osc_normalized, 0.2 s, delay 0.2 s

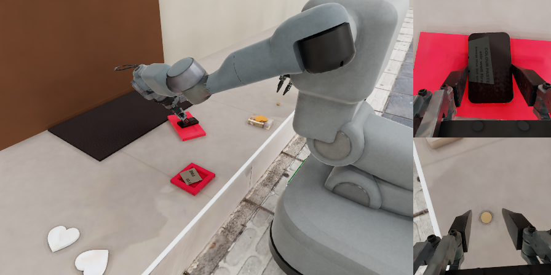R 322 -479 75, 16 52 -84, 95 -30 0, 41. L 573 -15 32, -22 -51 -83, -92 40 0, 56. Camera -149 814 686, 49 -67 -56, -81 -59 0

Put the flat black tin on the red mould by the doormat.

[0.000, 0.000, 0.000, 0.000, 0.000, 0.000, 0.18, -0.004, -0.002, 0.006, 0.000, 0.000, 0.000, -0.68]
